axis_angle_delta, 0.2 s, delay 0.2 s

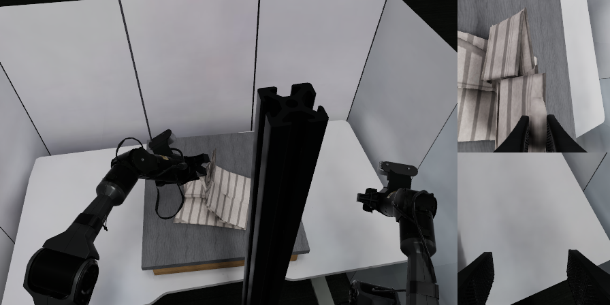R 195 -387 264, 56 -20 -81, -38 -93 -3, 57. L 342 47 291, 34 -64 -69, -15 -76 63, 12. Camera -258 74 1049, 65 -11 -75, -17 -99 0

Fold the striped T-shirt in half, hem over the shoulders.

right position: 0.0 0.0 0.0; gripper: 5.8
left position: 0.7 3.3 -4.8; rotation: -0.72 0.14 0.68 1.5; gripper: 0.0
